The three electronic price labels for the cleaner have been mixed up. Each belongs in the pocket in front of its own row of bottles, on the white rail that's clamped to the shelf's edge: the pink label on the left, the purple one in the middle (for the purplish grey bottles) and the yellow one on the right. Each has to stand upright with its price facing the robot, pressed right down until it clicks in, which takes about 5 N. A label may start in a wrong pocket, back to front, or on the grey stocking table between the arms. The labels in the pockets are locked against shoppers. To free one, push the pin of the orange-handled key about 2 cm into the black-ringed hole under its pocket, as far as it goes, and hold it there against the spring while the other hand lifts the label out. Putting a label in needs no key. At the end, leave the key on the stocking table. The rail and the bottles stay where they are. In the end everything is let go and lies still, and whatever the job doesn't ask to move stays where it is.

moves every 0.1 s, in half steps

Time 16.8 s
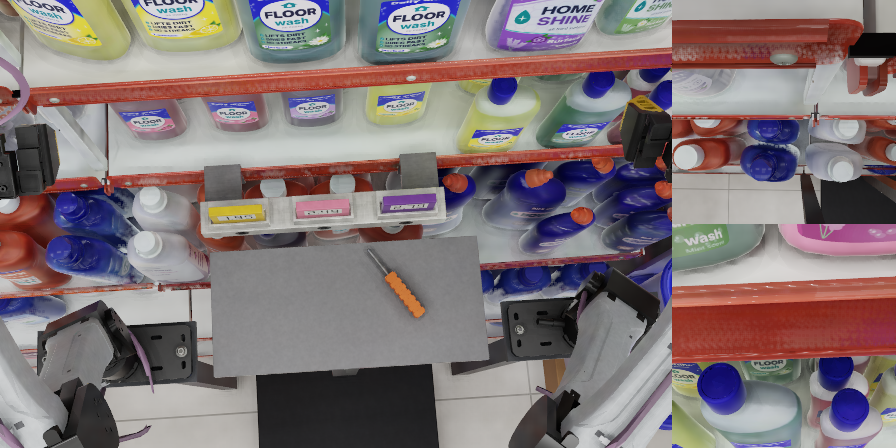C578 R586699327493554584600502507094 L408701315496588548600502506094

R476518492496492496500
R453536485494484494500
R435550478493478489500
R459534481497488492500
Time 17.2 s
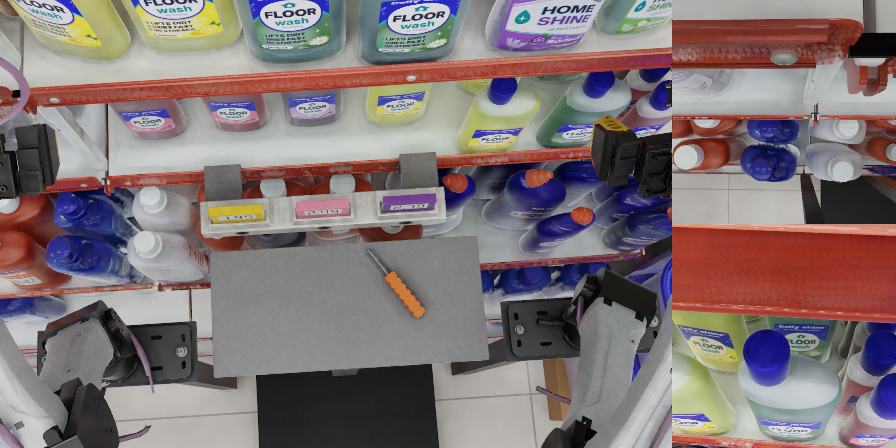C578 R578705324484557580598500520094 L408701315496588548600502506094

R467532484497492492492
R465536484495492490492
R445546480495484488495
R469530486497494492500
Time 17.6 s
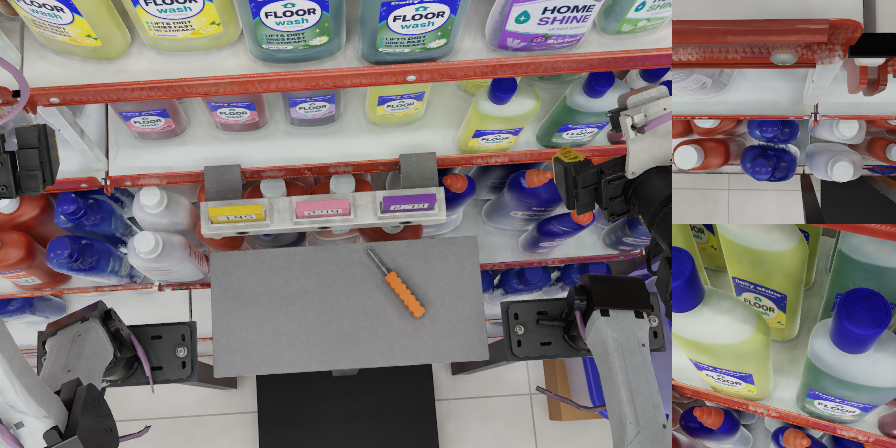C578 R567713320474562574593496536087 L408701315496588548600502506094

R481530491499504492500
R480532493499506492500
R455544485499492490500
R480526495502504494500
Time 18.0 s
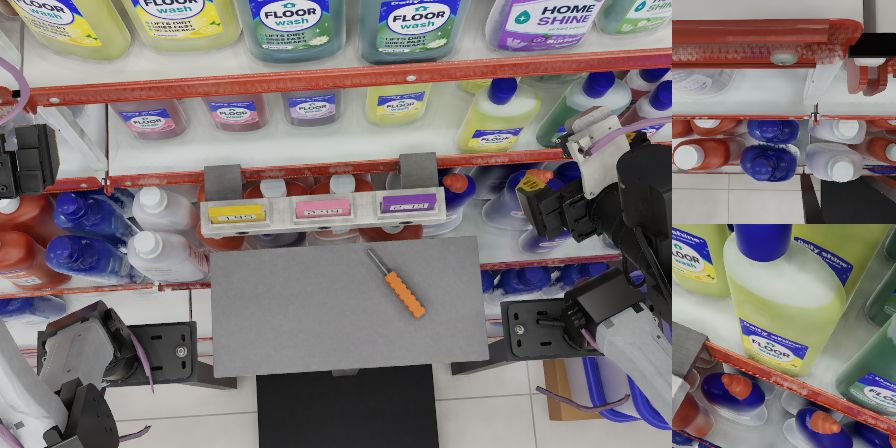C578 R558721316469568567587492549087 L408701315496588548600502506094

R484524501502510494492
R476526500502508494492
R453540491498494494500
R468532498
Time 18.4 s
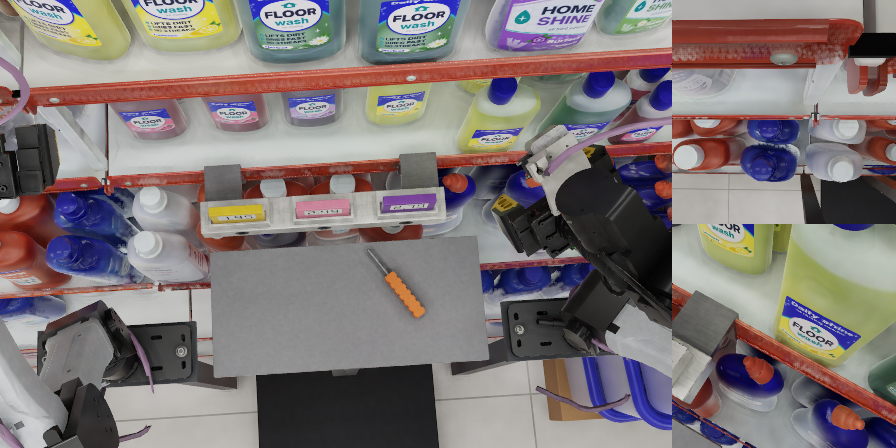C578 R552727312468571562582488556079 L408701315496588548600502506094

R472530498500504498495
R462530491502502500495
R447540480500494500500
R446546472500496502494
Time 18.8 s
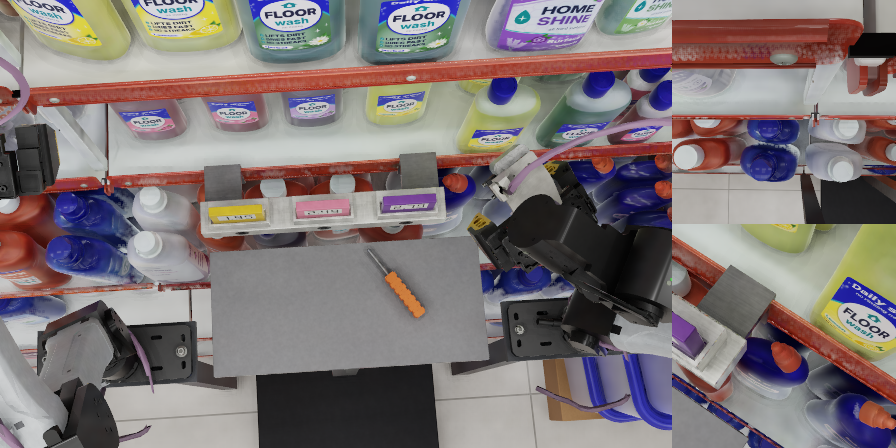C578 R545735308467574558577486562073 L408701315496588548600502506094

R452544471502500506494
R452540469503502510500
R456538467503508514494
R458538461505510516494
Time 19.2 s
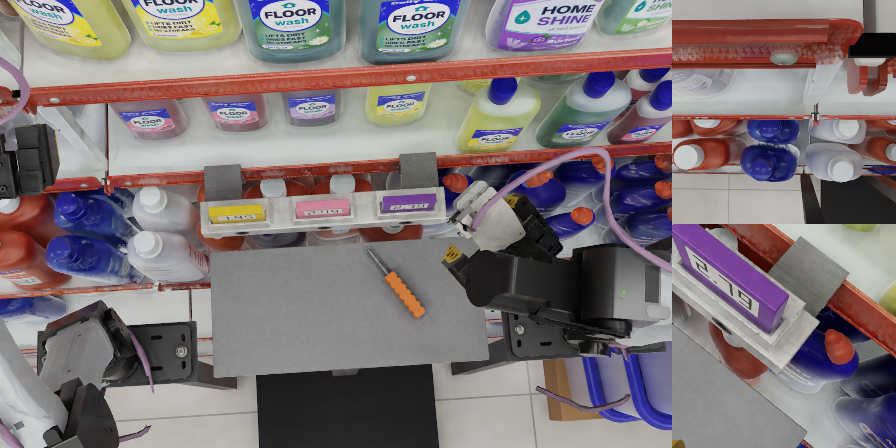C578 R537744300463576554572487568065 L408701315496588548600502506094

R461538457505512518500
R465536456505516522493
R467534456504520526493
R469530456504520528500
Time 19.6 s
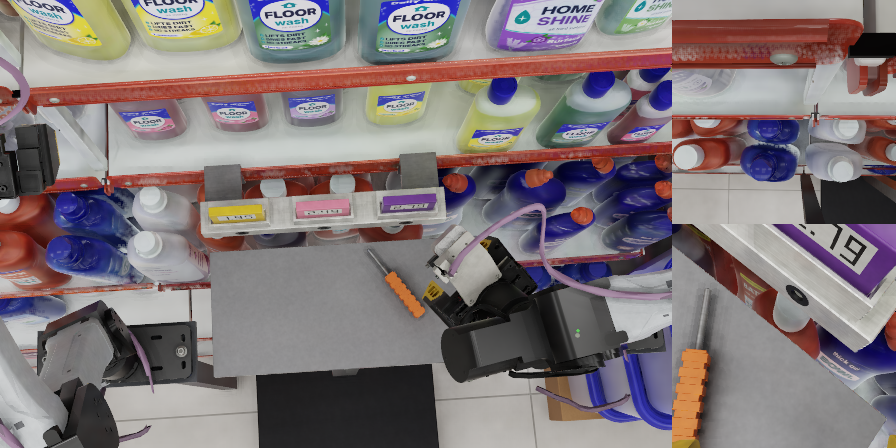C578 R531752290459574553571489569057 L408701315496588548600502506094

R478518472504520526500
R479512479504520526493
R483508483504516524493
R483510481507512520500
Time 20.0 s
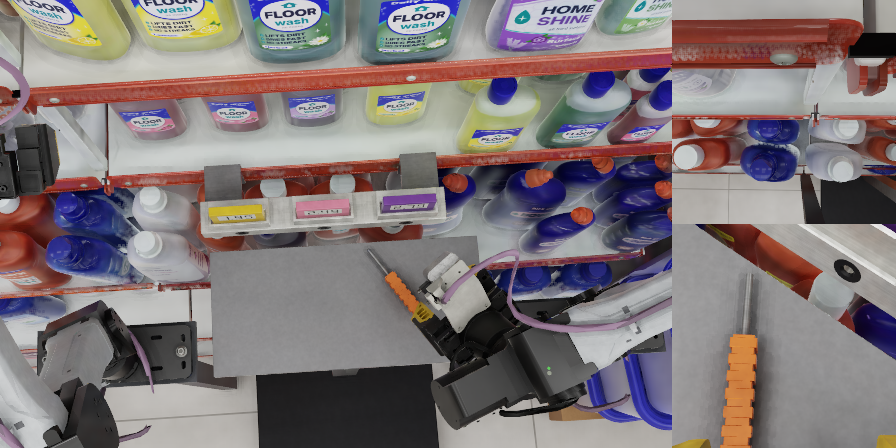C578 R527757284456571555575495566051 L408701315496588548600502506094

R489508487507510516500
R490504493507510515500
R492502497507510513500
R494500498507508511500
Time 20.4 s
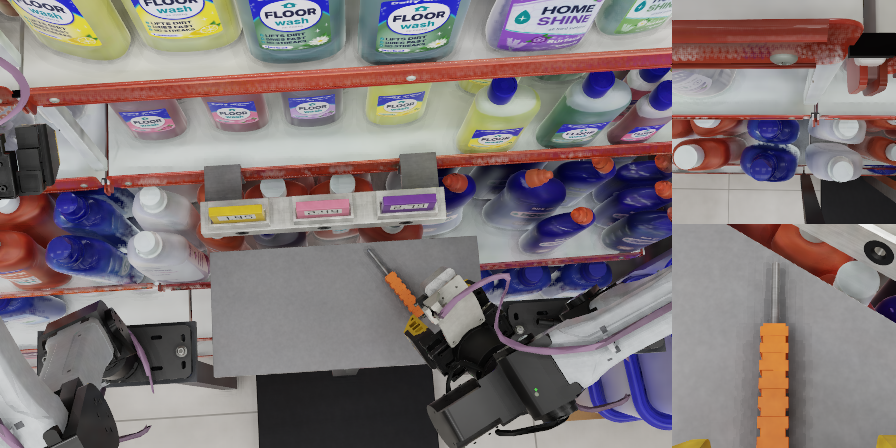C578 R525760280455569556577499564051 L408701315496588548600502506094

R494500498507506511500
R494498498507504511500
R494498498509504509500
R498496504510504507500
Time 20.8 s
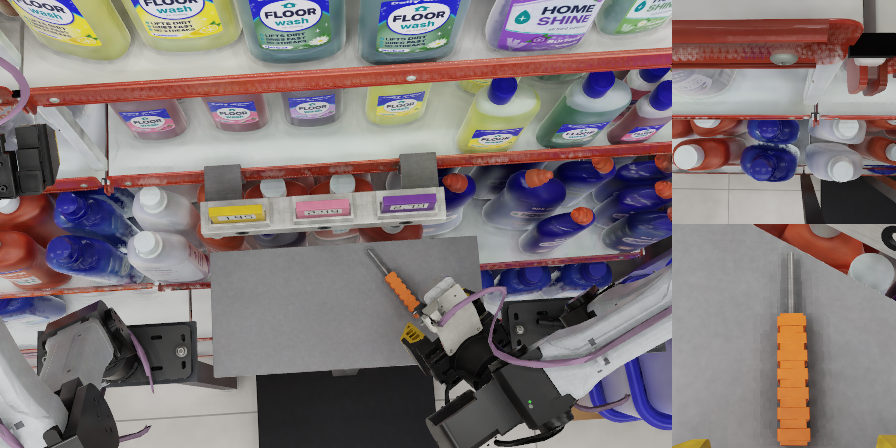C578 R524761278453568556577501563051 L408701315496588548600502506094

R499494508510504505500
R499488510508504507500
R501488510510502505500
R501488512510502503500
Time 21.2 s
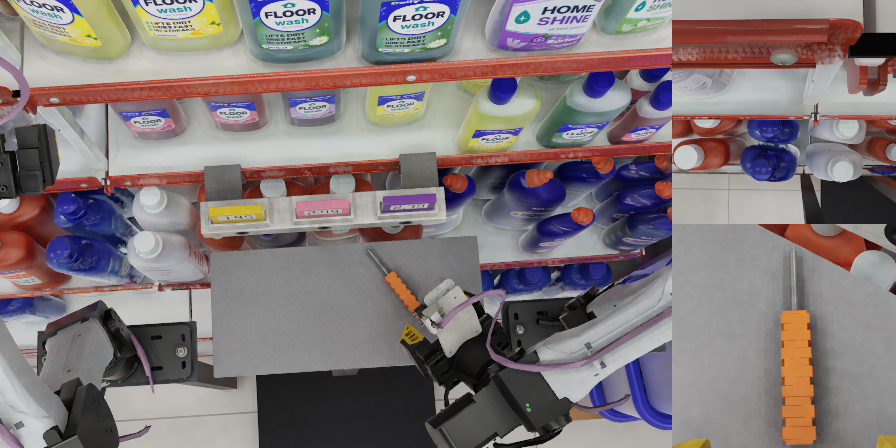C578 R524761278453567557578502563051 L408701315496588548600502506094

R501488512510502503500
R501490510508502501500
R503494508506500500500
R504496506
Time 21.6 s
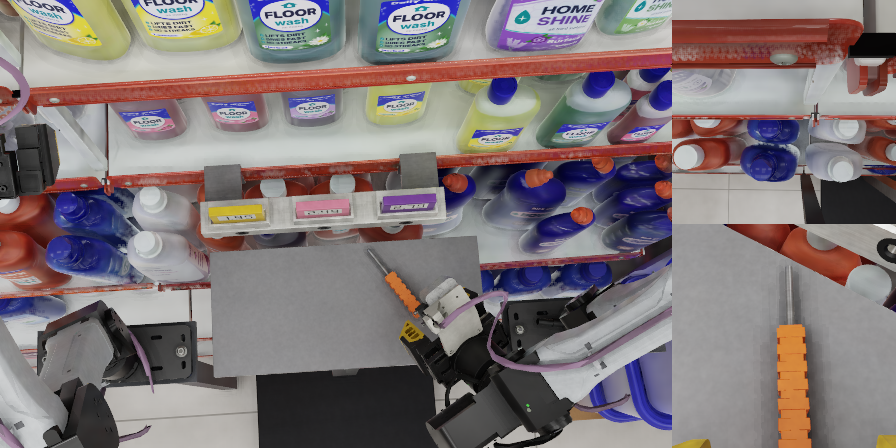C578 R524760279452565559578501562051 L408701315496588548600502506094

R504498504
hold
hold
hold
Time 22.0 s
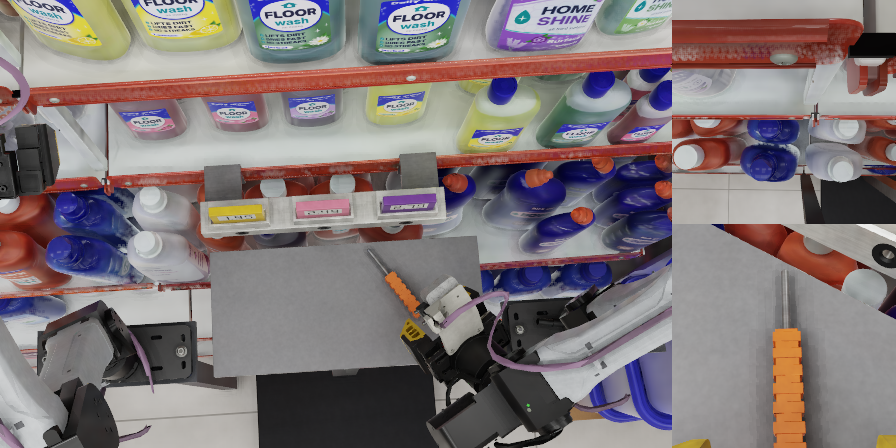C578 R524760279452564560578501562051 L408701315496588548600502506094

hold
hold
hold
hold
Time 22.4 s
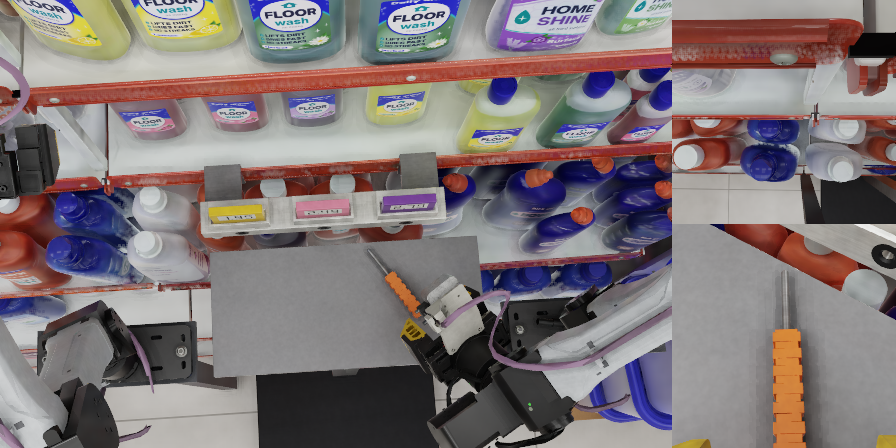C578 R524760279452564559578501562051 L408701315496588548600502506094

hold
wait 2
R491512507 L522520493496500494500
R485522515 L543540487493498487500
R477530518 L559554480491498483500
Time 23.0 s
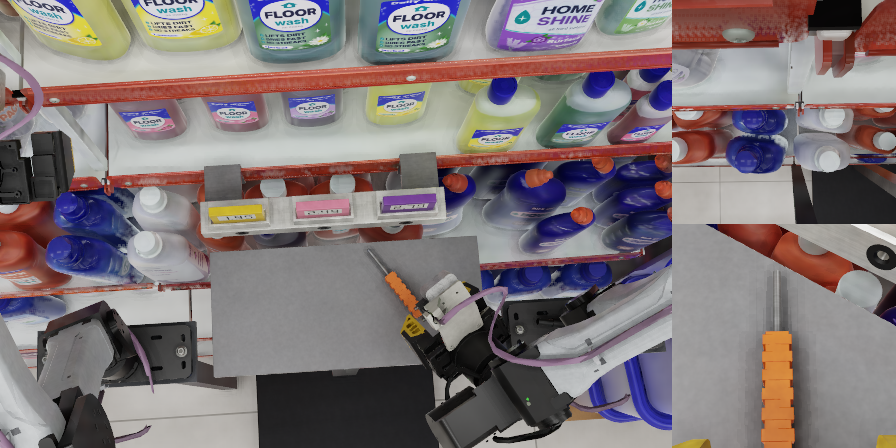C578 R524762282453564560578499562051 L413705313500589545600498503094

R469532516 L559554480493492484500
R463532514 L557552484493488484500
R461534511496496504500 L555552488493486484500
R464532506494494504500 L553552489493484484500
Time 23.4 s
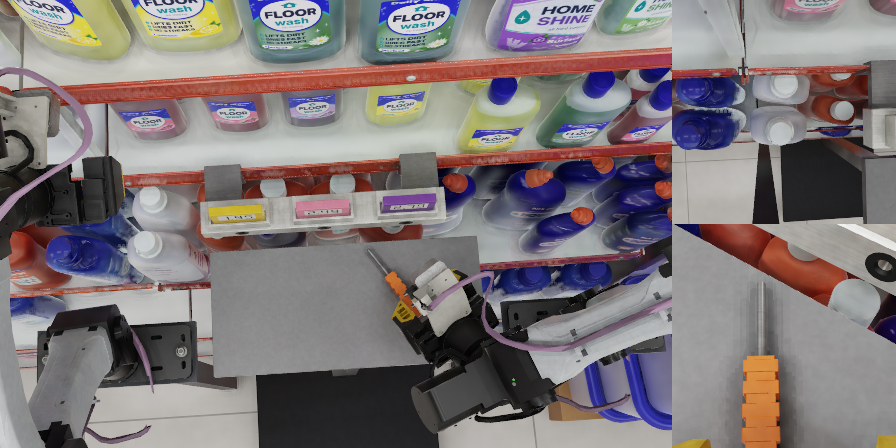C578 R522767286455564562579496561051 L425715309509592538599490502094

R464530502494494504500 L553554489493484482500
R466528500492494505500 L553552489493484482500
R470526498494496506500 L555552492493484484500
R474524494494496506500 L559550494493484484500
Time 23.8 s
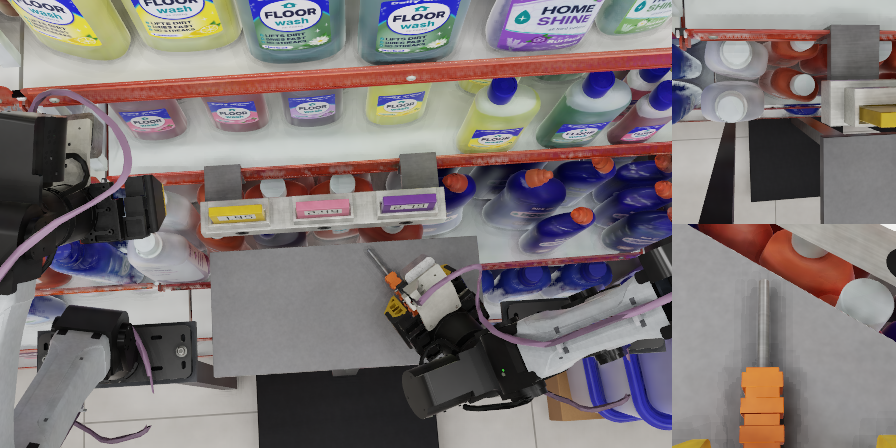C578 R520771288454564562578495563051 L435725305516593533598481504094

R476522492494496506500 L556548496493484485500
R480522493491498507500 L558546502493484491495
R484522493491500507500 L564544506492486497495
R484520493492500505500 L557538510492486501500
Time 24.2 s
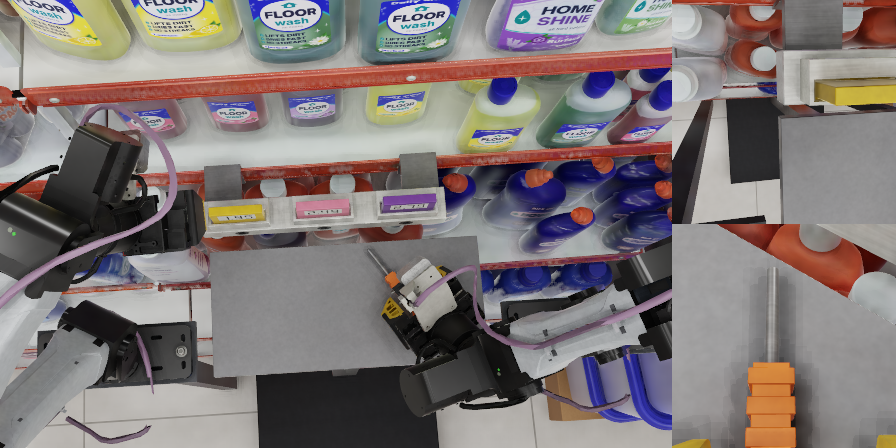C578 R519774288453564561577496563051 L446733302520594526597478503090

R484514493492500505500 L557538518489486509500
R486510493494500506500 L561538524489488517500
R488506493494500506500 L553530524493492520500
R490506493494500504500 L556524526492494524500
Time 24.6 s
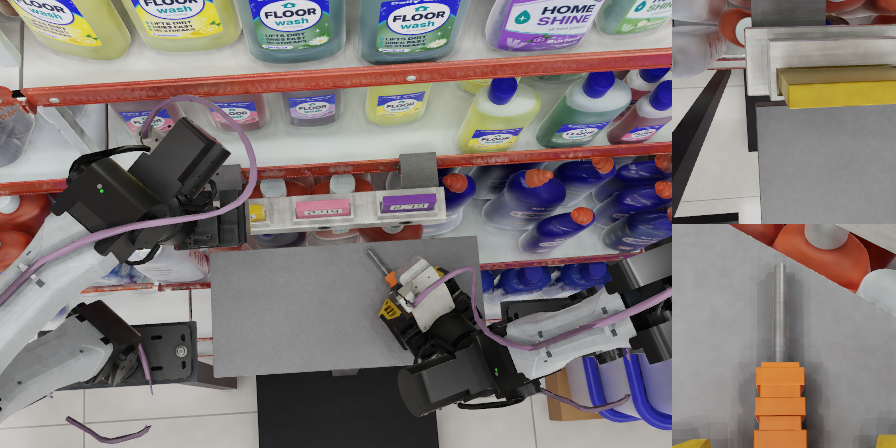C578 R518775288453564560577497563051 L456741303510598514599489504090

R492506493494500504500 L562516532494496526500
R492506493494500504500 L554508530497498522500
R492506495 L529506520499496514500
R496504498 L503498510503494508500
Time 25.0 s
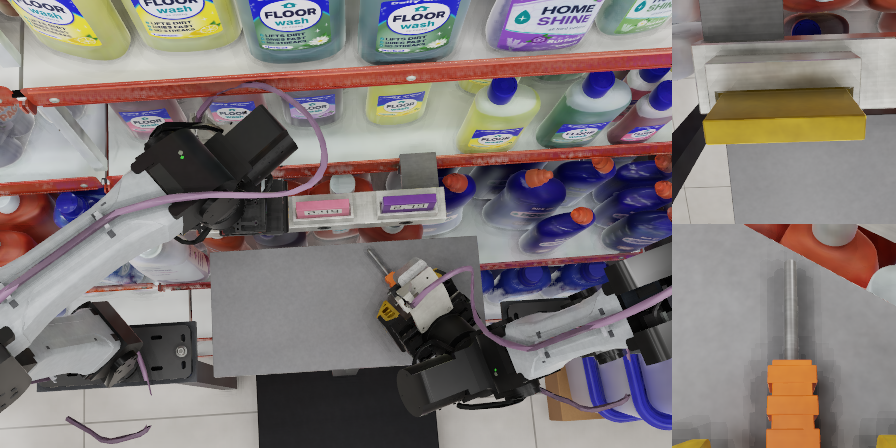C578 R518775287452565559577499564051 L465744306502599510600498503090

R498502500498500500460 L494490506506494504500
R500500500500500500460 L494490506506496504500
R500500500500500500475 L494490506504496504500
R500500500500500500491 L494490506
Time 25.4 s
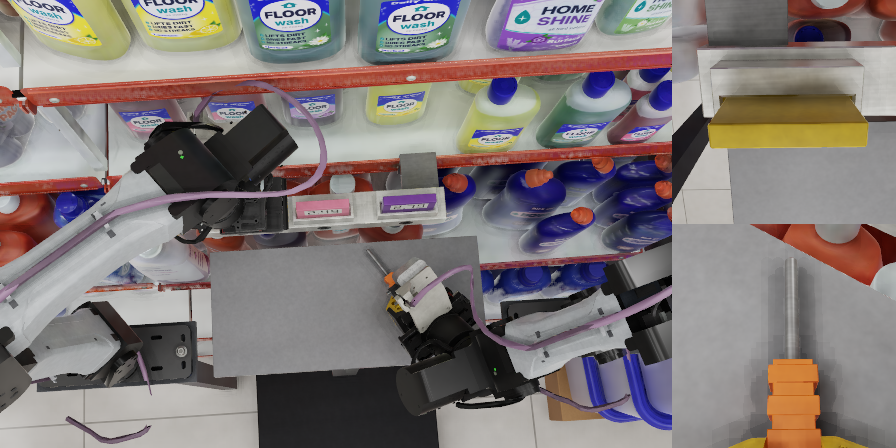C578 R517776287452565559577500564015 L464743307501599512600498505090

R500500500500500500492 L494492504
R500500500500500500492 L492498499
L492500497
L496502498
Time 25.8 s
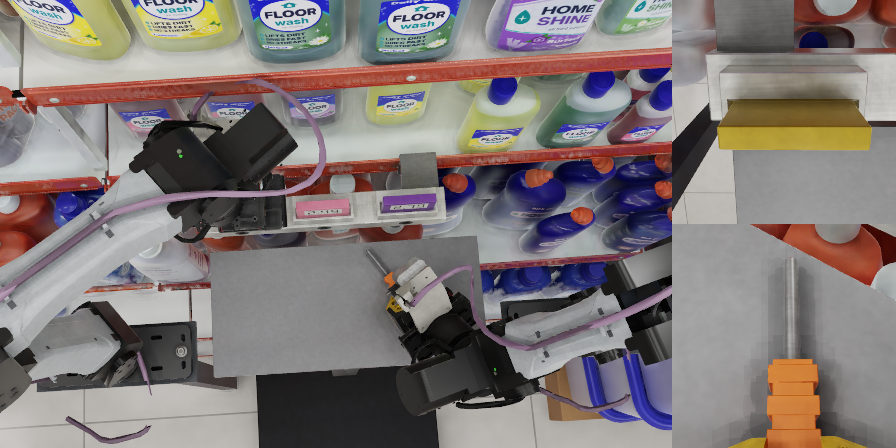C578 R517776287452565559577500564015 L464743307500599513600500506090

hold
hold
R500476500
R500454500
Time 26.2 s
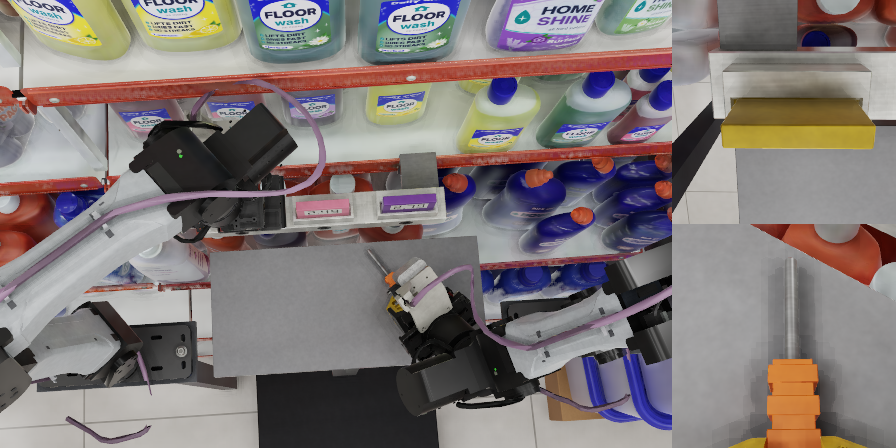C578 R518775287452565559577500564015 L464743307499599513600500506090

R484440499500506502490
R466436498500510506490
R446456498498520506490
R434474500497528508490
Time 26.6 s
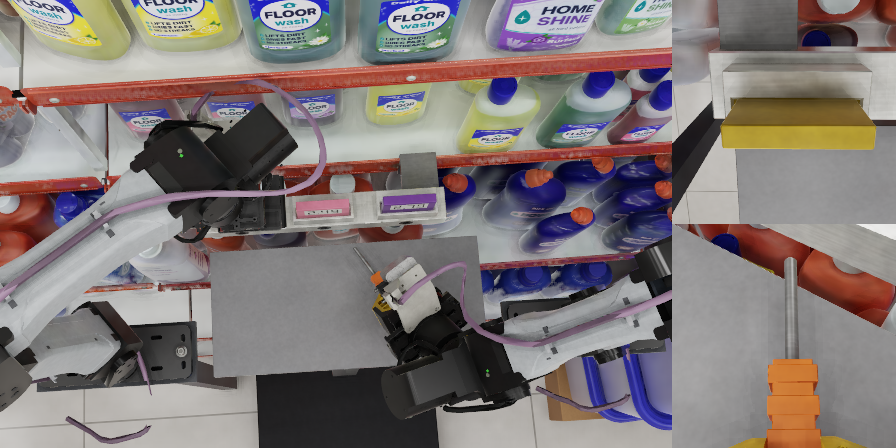C578 R511767286452565559580504560015 L464743307499599512600500506090

R444486502499526508490
R438486502499530514490
R432482503499532518490
R427482505501532518490
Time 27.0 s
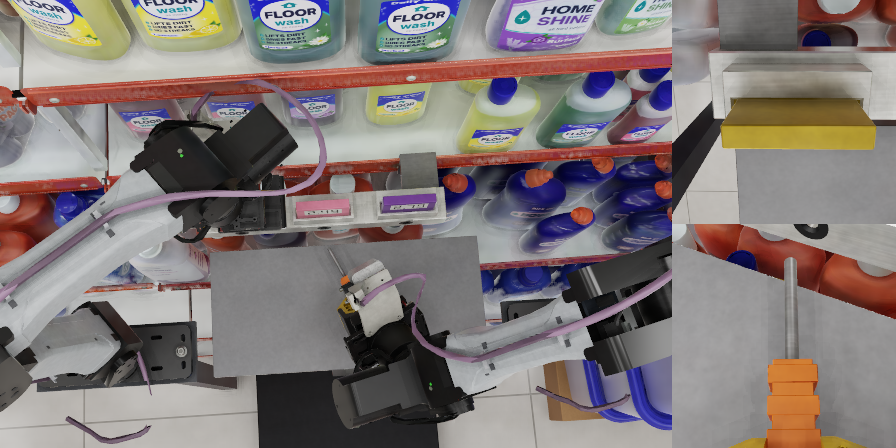C578 R500768285458565563587509549015 L464743307499599512600500506090

R424480505501534520490
R424480505501536520490
R431482505501534516490
R431484505501536516490
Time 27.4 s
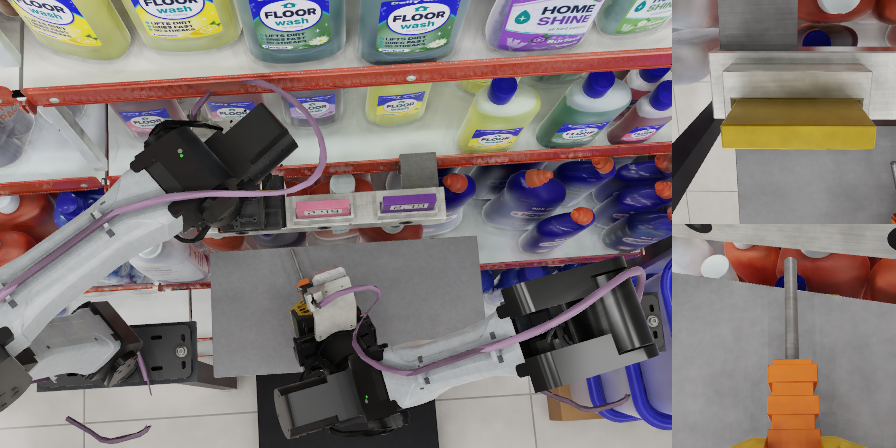C578 R486767283462564567592519534015 L464743307499599512600500506090

R439484508501534514490
R441486508503534512490
R469488510506524506490
R477488511506522504490
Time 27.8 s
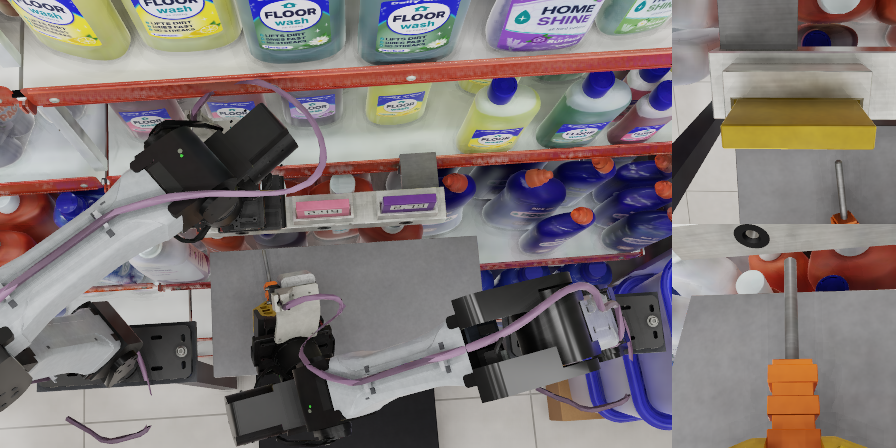C578 R475766282467563570594527521015 L464743307499599512600500506090

R483488511506520502490
R475488510506518504490
R479488511506516502490
R487488511508514501490
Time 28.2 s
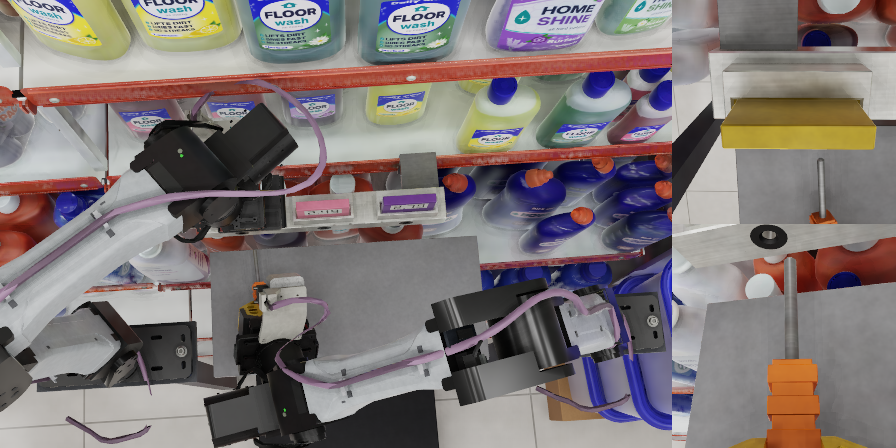C578 R470766282470564571595530513015 L464743307499599512600500506090

R489488511508512501490
R491488509508510501490
R491488509508510501490
R487488509508510501490
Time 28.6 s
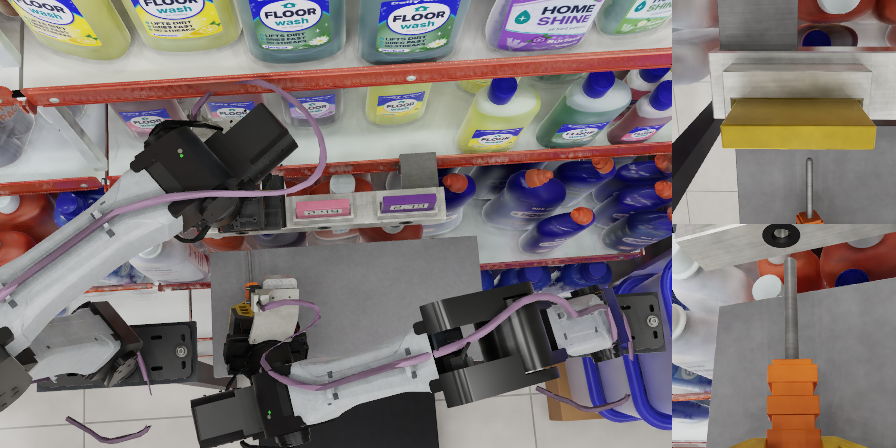C578 R468766282472564572594532509015 L464743307499599512600500506090

R491490511508508499490
R499490512508506499490
R505490512510506497490
R505490510510504497490
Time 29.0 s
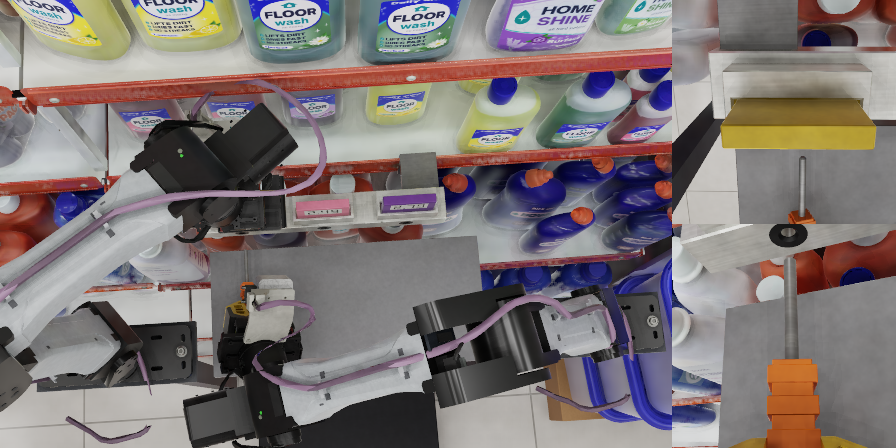C578 R467766282473564572594532507015 L464743307499599512600500506090

R503488510510504497490
R503488508508502497490
R503490508508502499490
R504494506
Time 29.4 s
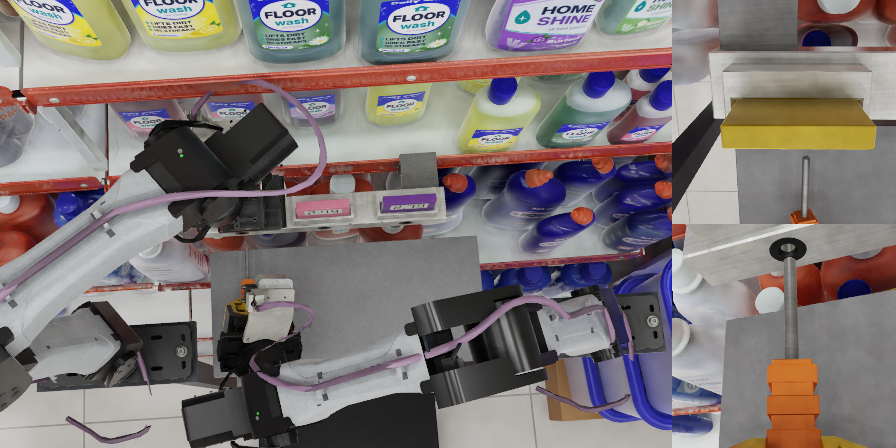C578 R467765283474562575595531507015 L464743307499599512600500506090

R502496502
hold
hold
hold
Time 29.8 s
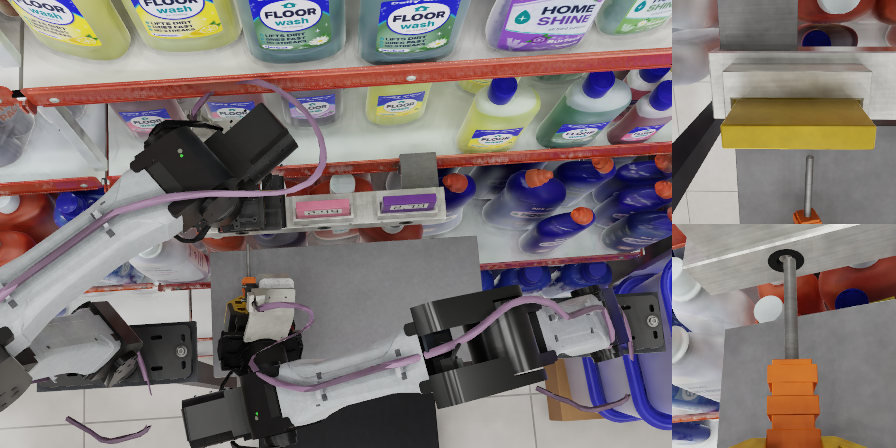C578 R467765284475560576595531507015 L464743307499599512600500506090

hold
R496510502496498500490 L502516506
R492520505494498500490 L503530512
R489528509492496499490 L503546514
R489534511490496499490 L501556514
R493532512490496497490 L499556512
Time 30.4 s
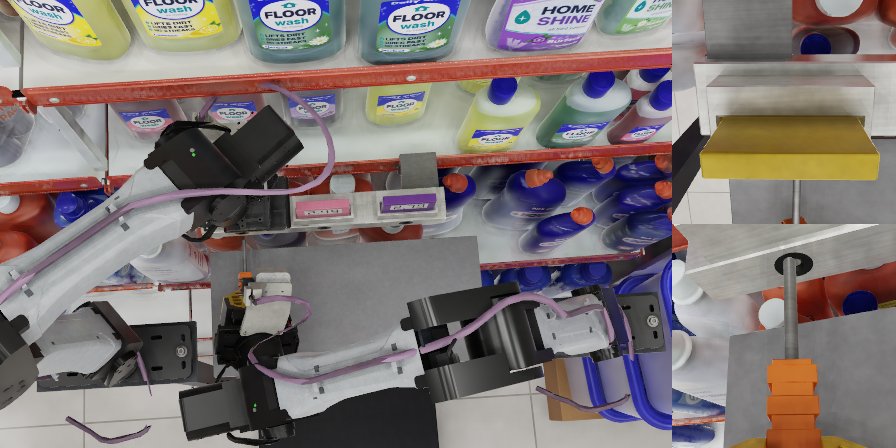C578 R466766286474561575595532506015 L464749308498599512600501505090

R495530508490494497490 L499552512
R498526502492494497490 L499536508
R500522502492496497490 L500532506
R500516500492496497490 L498530506
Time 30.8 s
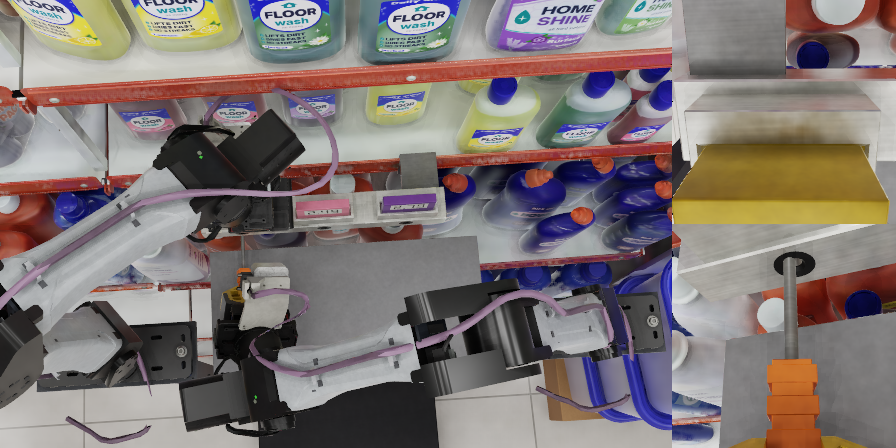C578 R465768287474561575595532507015 L465754309499599513600500505090

R500516502492496497490 L494534502
R502516502492496497490 L494532502
R502516506494496498490 L494522502
R501514508494498498490 L494514502
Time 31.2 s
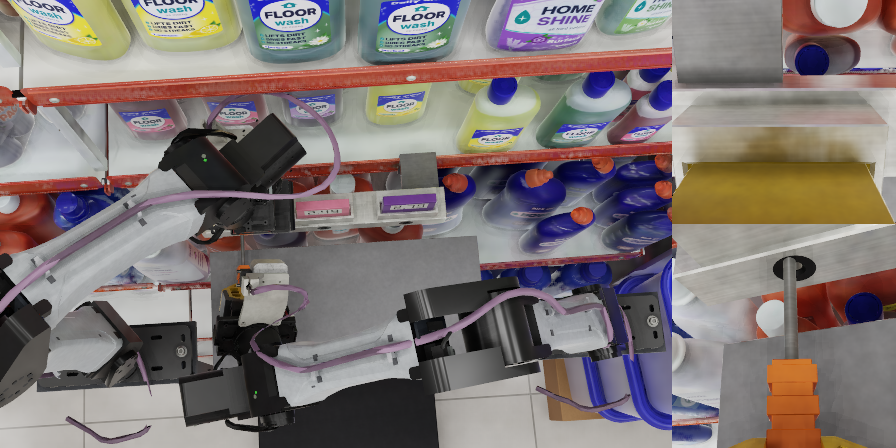C578 R465768289474562574595531507015 L465757310500599513600500505090

R501512510494498498490 L492510499
R501510512492498497490 L490510497
R501510512494498500490 L490510497
R501510510494498500490 L488510497
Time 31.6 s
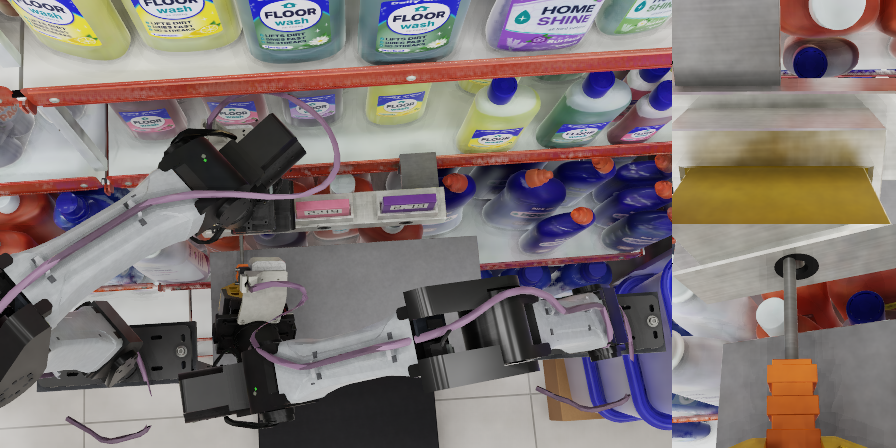C578 R465769289474563573595531508015 L465757310500599513600500505090

R503508510 L490508497
R503504512 L494506498
R503504512
R503504512
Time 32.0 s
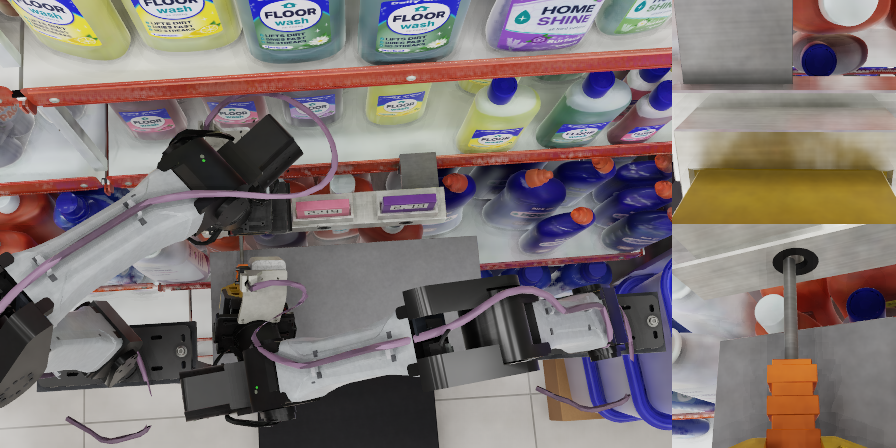C578 R465770290474563573595530508015 L464758309499599512600501505090

R503500510
R500496500
R501496490
R501494488
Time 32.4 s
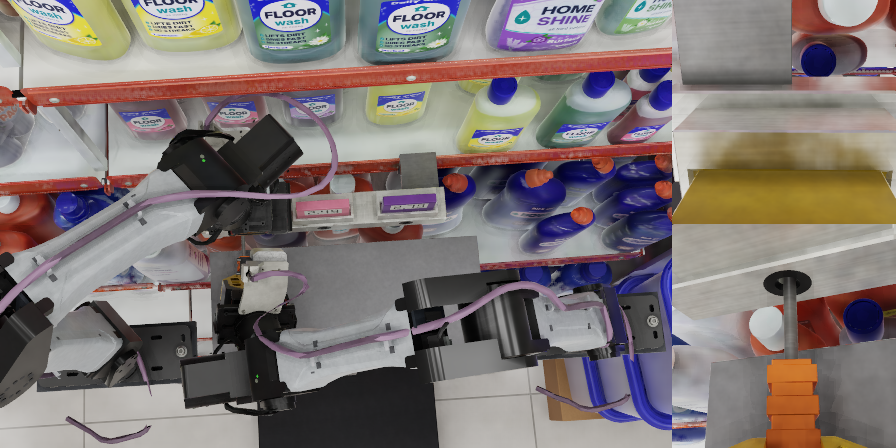C578 R465770292474563573595531507015 L464758310499599512600501505090

R501494488
R501496492
R502496496
R502496496
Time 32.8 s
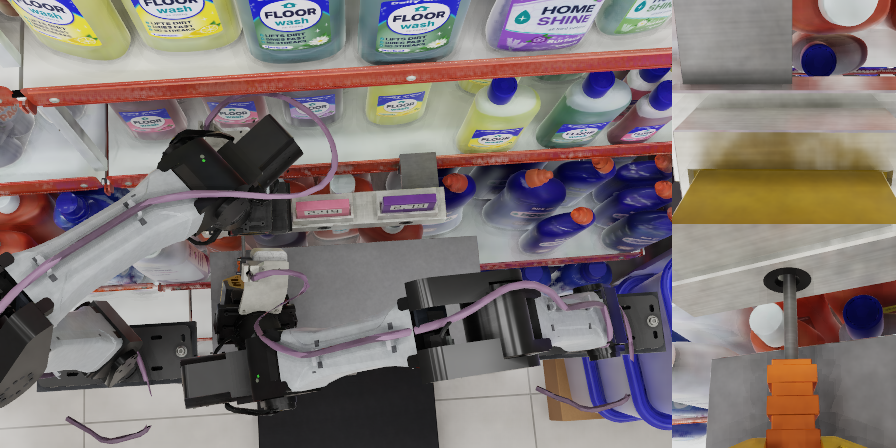C578 R465770291474564572595531507015 L464758309499599512600501505090

hold
hold
hold
hold
hold
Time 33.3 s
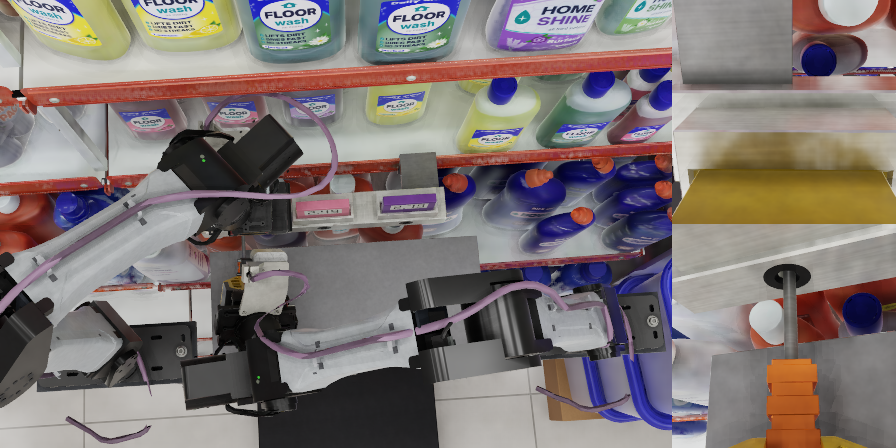C578 R465770291474565572595531507015 L464758309499599512600501505090

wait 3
R499498508
R499500512
R499498518
R497500520
R497500522
R494498528
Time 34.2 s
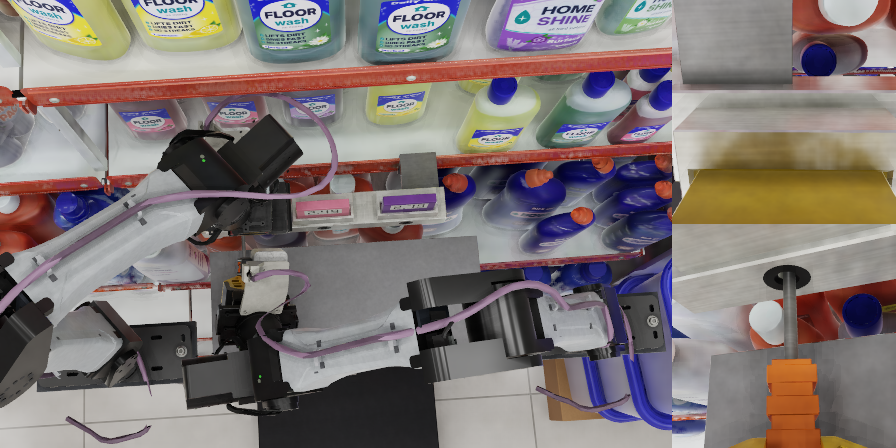C578 R465770291474565572595530508015 L464758309499599512600501505090

R494498526
R495498520
R495500518
R495500520
R495500520
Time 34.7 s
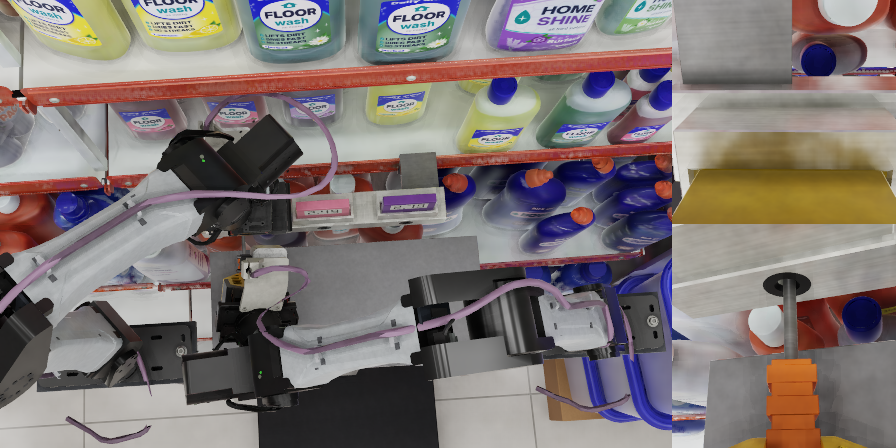C578 R465770292474565571595530508015 L464758309499599512600500505090

R495500518
R495498518
R495498514
R495498508
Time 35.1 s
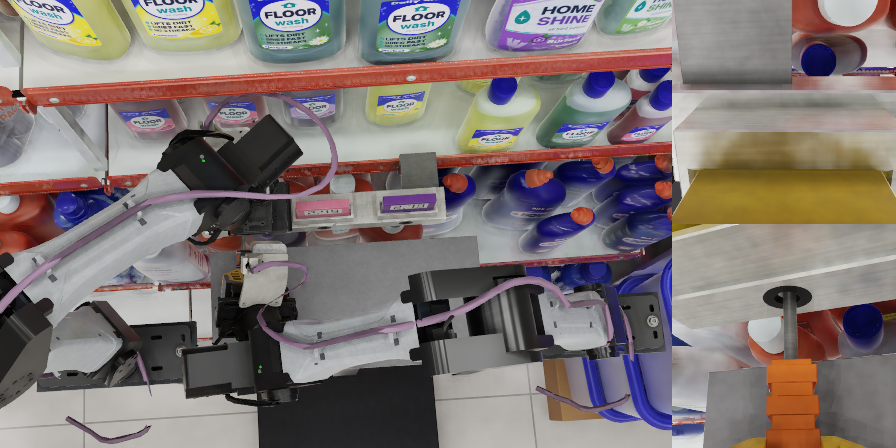C578 R465770293474565571595530508015 L464758309499599512600500505090

R496498506
R498498506
R498498506
R498498506
R498500506
R498498506
R498498506
R498498506
R498498504
R500498504
R498498504
R498498504 L500500500500500500465
R498498504 L500500500500500500465
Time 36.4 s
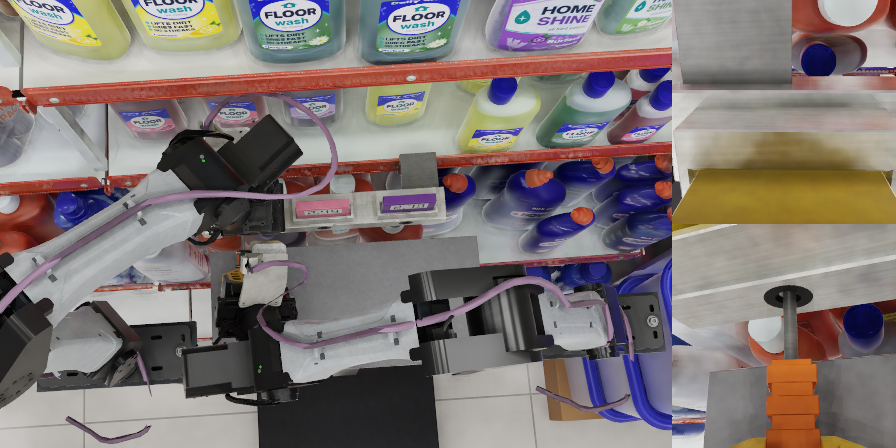C578 R465770293474565571595530508015 L464758310499599512600500505070

R498498504 L500498502500500500482
R498498504 L500498500500500500488
R500498504 L500498502500500500488
R498498504 L502500502502500500488
R498498504 L502484502
R498498504 L500470502
R498498504 L500456502
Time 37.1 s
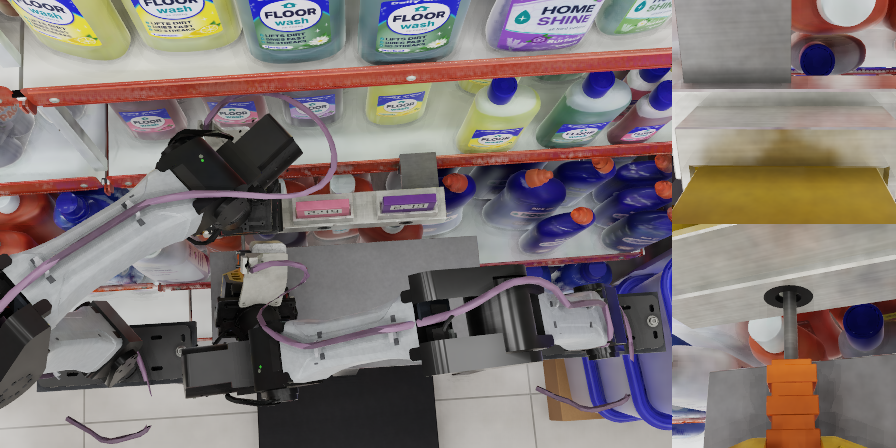C578 R465770293474565571595530508015 L464757310499599512600500505067

R498498504 L500446502
R500498504 L498446500
R498498504 L496446500
R500498496 L496460498
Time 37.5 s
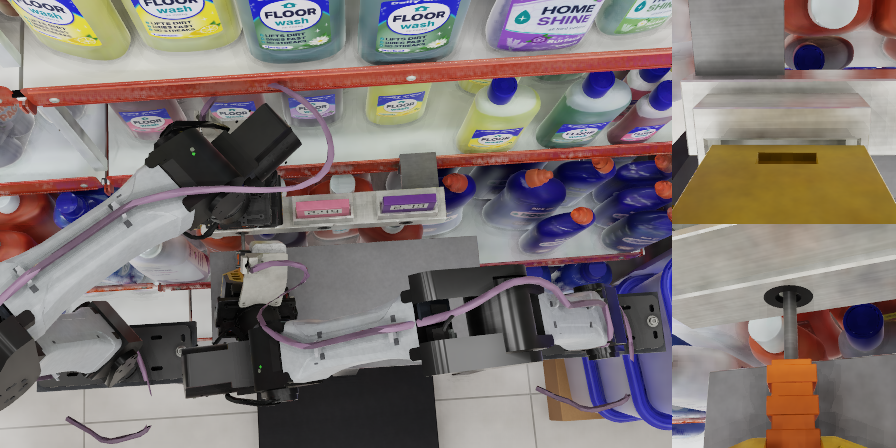C578 R465770293474565571595530508015 L465749310501599513600499505068

R499498486 L495474492
R501500478 L495484490
R502500468 L497486490
R501500460 L499486492
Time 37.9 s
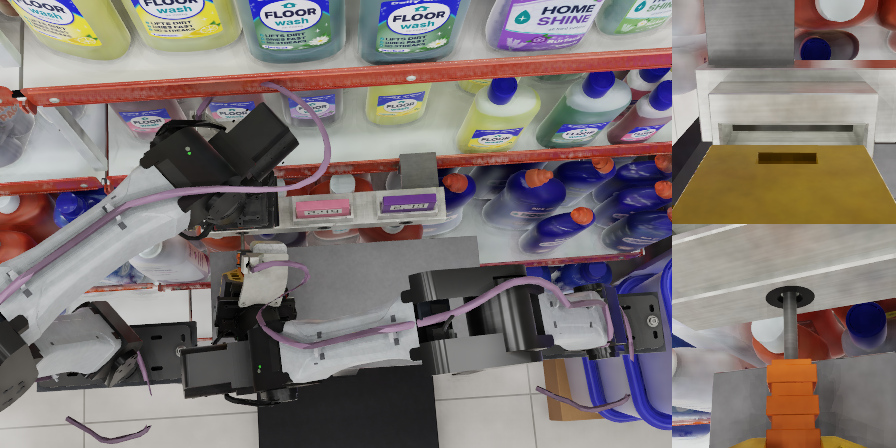C578 R465770293474565571595532506015 L464748309499599512600500506068

R503502452 L503484492
R503504448 L503484492
R506504446504498496490 L505484490
R505504448504496494490 L505482492
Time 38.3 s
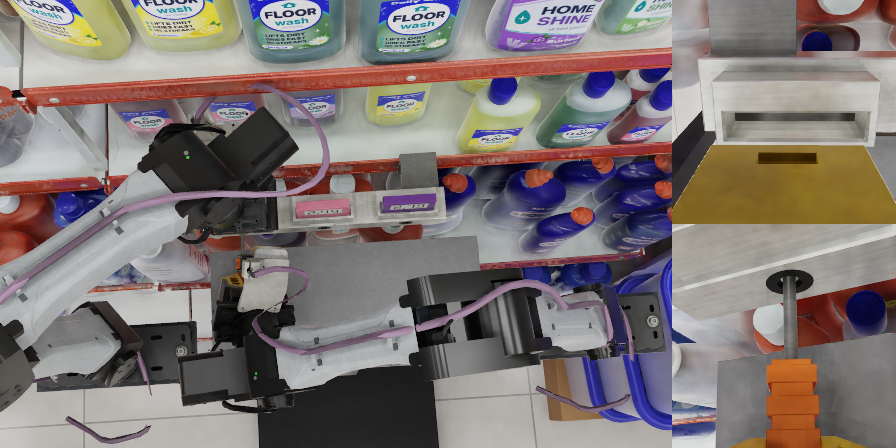C578 R465770291474565571594533503015 L464747307499599512600500506068

R507504450506494494490 L505482492
R507504452506494494490 L503482492
R507506454506494494490 L503484492
R511486455507494492490 L503484492
